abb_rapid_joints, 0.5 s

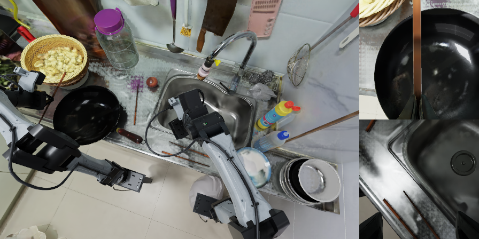R joints 40 88 86 -62 -8 -7, 259 23 216, 24 39 -89, 77 -64 -7, 68. L joints 70 102 106 -81 26 59, 194 550 235, 49 6 -87, 13 -99 1, 6. Camera 48 -38 819, 35 11 -93, 30 -95 0
T_ROB_R: MoveAbsJ [40.4,87.8,86.2,-62.4,-8.2,-7.0], vmax, fine, tool0;
T_ROB_R: g_MoveTo 67.7;
T_ROB_L: MoveAbsJ [70.1,101.6,106.1,-80.6,26.1,59.0], vmax, fine, tool0;
T_ROB_L: g_MoveTo 5.6;

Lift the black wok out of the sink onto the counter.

T_ROB_R: MoveAbsJ [35.3,84.7,85.1,-64.0,-5.8,-11.3], vmax, fine, tool0;
T_ROB_R: g_MoveTo 68.8;
T_ROB_L: g_MoveTo 0.0;
